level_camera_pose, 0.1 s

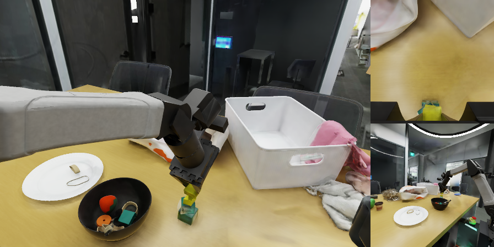R 21 378 394, 27 84 46, 84 2 -54, 26. Camera 483, 1 46 89, 100 -1 0
R505595349527584546584502446026

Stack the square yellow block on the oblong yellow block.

R503599348524586544585503447000
